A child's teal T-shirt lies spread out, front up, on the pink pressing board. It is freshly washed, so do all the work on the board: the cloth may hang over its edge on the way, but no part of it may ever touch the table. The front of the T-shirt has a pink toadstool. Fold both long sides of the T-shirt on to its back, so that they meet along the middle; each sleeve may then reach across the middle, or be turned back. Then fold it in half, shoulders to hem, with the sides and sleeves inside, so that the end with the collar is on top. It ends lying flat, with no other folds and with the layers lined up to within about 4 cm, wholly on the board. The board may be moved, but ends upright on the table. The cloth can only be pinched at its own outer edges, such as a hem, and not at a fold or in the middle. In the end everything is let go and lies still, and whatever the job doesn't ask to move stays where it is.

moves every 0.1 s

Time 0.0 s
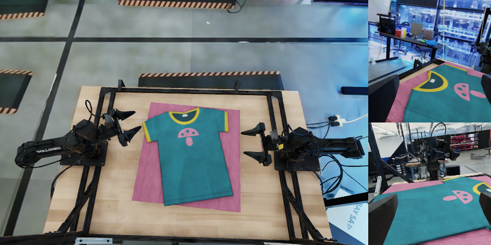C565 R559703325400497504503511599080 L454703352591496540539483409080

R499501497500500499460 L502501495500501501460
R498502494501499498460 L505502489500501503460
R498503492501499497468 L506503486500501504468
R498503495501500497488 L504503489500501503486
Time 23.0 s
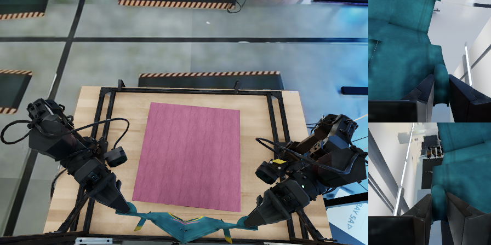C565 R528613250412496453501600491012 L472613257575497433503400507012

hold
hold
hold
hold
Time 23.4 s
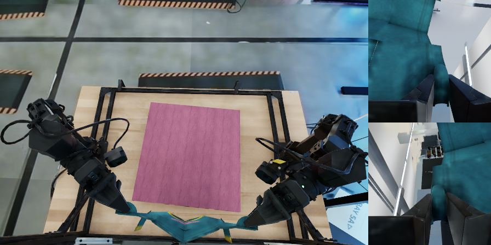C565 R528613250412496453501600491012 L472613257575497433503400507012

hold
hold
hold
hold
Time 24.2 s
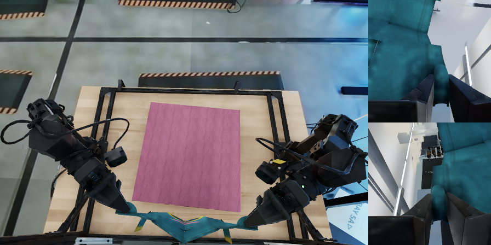C565 R528613250412496453501600491012 L472613257575497433503400507012

hold
hold
hold
hold
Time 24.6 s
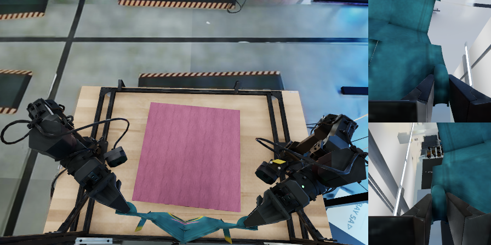C565 R528613250412496453501600491012 L472613257575497433503400507012

hold
hold
hold
hold
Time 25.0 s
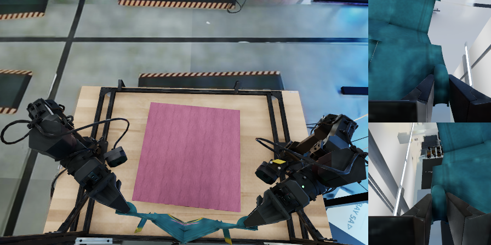C565 R528613250412496453501600491012 L472613257575497433503400507012

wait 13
R500507501502500499490 L500505501501500499490
R500512502503500499490 L500513502503500500490
R499515503504500499490 L500515503504500499490
R500516503504500500490 L500514503504500499490
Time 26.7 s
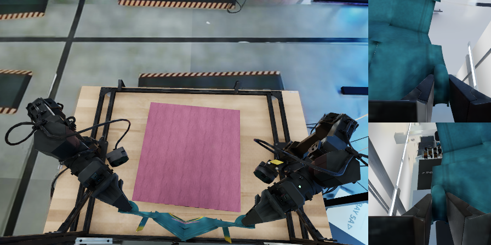C565 R528618251412499453502600495012 L472618258575500434503400504012

R500510502 L500510502
R500508505503501500490 L500508505502500500490
R501508510504501500490 L500508509503500500490
R501510512504500499490 L501509512504500499490
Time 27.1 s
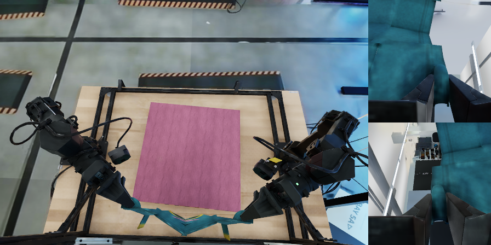C565 R528621254412502453502600499012 L473621260575502434502400500012

R500510512504500499490 L501511511505501499490
R500507507 L501507507503501500490
R501504509503500500490 L501504508503500500490
R502503512504500500490 L501503512504500500490
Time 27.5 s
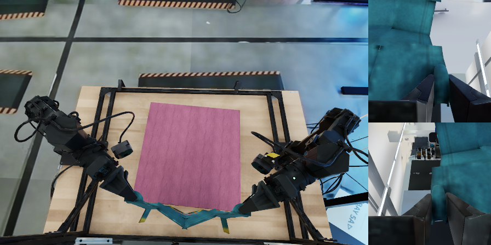C565 R529624258412504453503600504012 L473624264575505434502400495012

R501503514504500500490 L501503515504500499490
R501504514504500500490 L501504514504500499490
R501503510 L501503510503500499490
R501502510503500500490 L500502510503500500490
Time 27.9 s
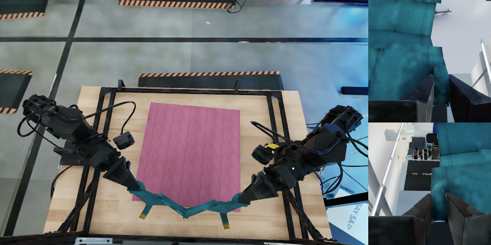C565 R529625263412507454503600508012 L474625269575507434501400490012

R501501513504500499490 L501501512504500500490
R501501515505500499490 L501500515505500499490
R502501515505500500490 L501501515505500499490
R501500510503500500490 L501501510503501500490
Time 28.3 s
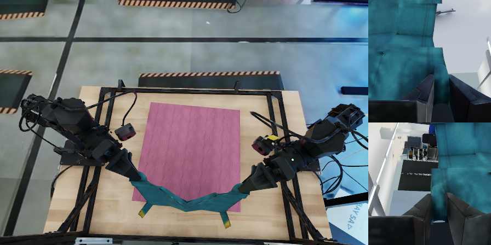C565 R530625268412510454504599514012 L475625275575511434501401485012

R501501511503500500490 L501501510503501500490
R502501513504500499490 L501501512504500499490
R501502515504500499490 L501502514505500499490
R501502515504500500490 L500502514505500499490
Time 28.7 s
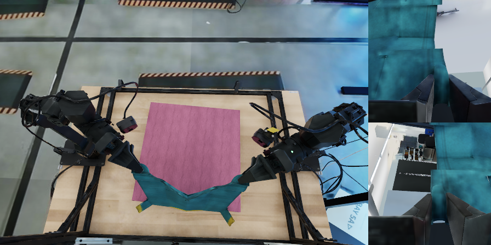C565 R531626273412513455505598519012 L475626280575514435500402480012

R501501510503499500490 L500501510
R501502510504500500490 L501501510503500499490
R502502512504500500490 L502503512504500500490
R501504514504500500490 L501503514504501500490
